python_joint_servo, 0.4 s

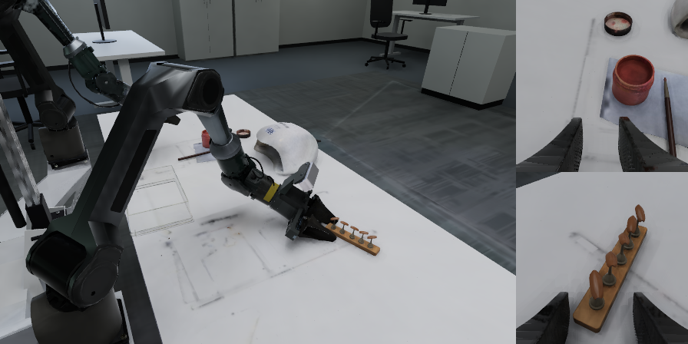R joints 32 135 -68 92 -61 -32, 449 -258 9, 61 -65 -45, -73 -68 1, 44. L joints -16 78 -11 -36 -29 14, 288 282 103, 79 9 -61, 11 -99 0, 25. Camera 58 -661 458, 42 76 -50, 88 -48 0
right.servo_j([0.550, 2.360, -1.181, 1.599, -1.068, -0.553])
right.gripper.move(0.044)
left.servo_j([-0.283, 1.366, -0.193, -0.621, -0.504, 0.250])
left.gripper.move(0.025)

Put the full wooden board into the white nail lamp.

right.servo_j([0.551, 2.334, -1.129, 1.583, -1.064, -0.514])
right.gripper.move(0.037)
left.gripper.move(0.026)
